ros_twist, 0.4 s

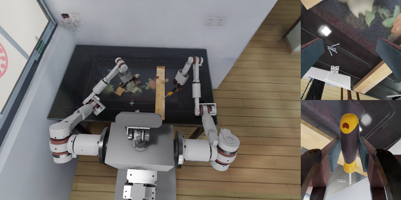R 555 -215 114, -17 21 -96, -78 -63 0, 27. L 555 152 130, -1 -14 -99, 61 -79 11, 77. Camera -144 -47 1260, 46 2 -89, 5 -100 0

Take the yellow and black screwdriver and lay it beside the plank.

right_twist: {linear: {x: 0.032, y: -0.114, z: -0.155}, angular: {x: 0.01, y: -0.01, z: 0.91}}
right_gripper: {position: 0.012}
left_twist: {linear: {x: 0.018, y: 0.111, z: -0.051}, angular: {x: 0.14, y: -0.26, z: -1.08}}
left_gripper: {position: 0.078}
